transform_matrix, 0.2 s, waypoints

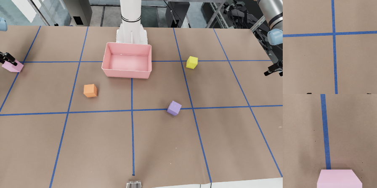R 260 -814 54, 0 -1 -100, -8 -100 1, 60. L 476 798 197, -1 2 -100, -4 -100 -2, 87. Camera 801 8 698, -41 7 -91, 5 100 5
right matrix: 0.997 -0.082 -0.003 0.260 -0.082 -0.997 -0.005 -0.814 -0.002 0.005 -1.000 0.054; gripper: 0.060
left matrix: 0.999 -0.041 -0.005 0.476 -0.041 -0.999 0.016 0.798 -0.006 -0.016 -1.000 0.197; gripper: 0.087

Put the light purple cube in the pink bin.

right matrix: 0.997 -0.081 -0.002 0.262 -0.081 -0.997 -0.003 -0.781 -0.002 0.003 -1.000 0.101; gripper: 0.020
